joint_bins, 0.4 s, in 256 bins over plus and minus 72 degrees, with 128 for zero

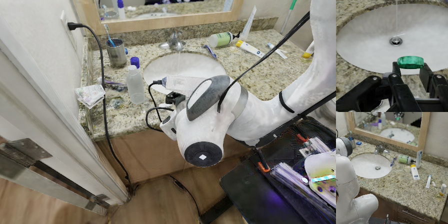R joints 40 20 14 -131 -84 112 -29, 471 290 77, 77 -46 -44, -54 -84 -8, 32. Camera 144 570 509, 51 -34 -79, -52 -86 3

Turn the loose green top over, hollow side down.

132 141 128 132 121 117 140 0
